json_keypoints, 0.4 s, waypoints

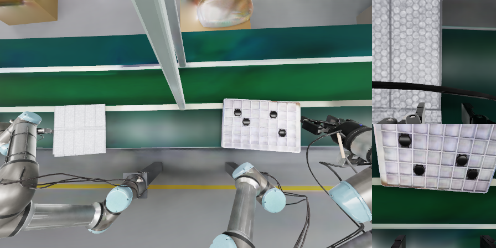R 375 -442 428, 49 1 -87, -1 100 1, 88. L 357 966 44, 0 0 -100, -4 100 0, 47. Camera 306 2 985, 9 5 -99, -1 -100 -5
{"right": {"points": [316.5, -443.0, 532.4, 375.6, -495.7, 427.3, 374.5, -388.1, 427.9]}, "left": {"points": [357.0, 966.8, 164.4, 356.1, 1000.0, 44.2, 358.8, 932.6, 44.5]}}

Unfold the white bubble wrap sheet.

{"left": {"points": [376.4, 958.8, 144.2, 376.2, 984.2, 24.1, 377.8, 932.7, 24.3]}}
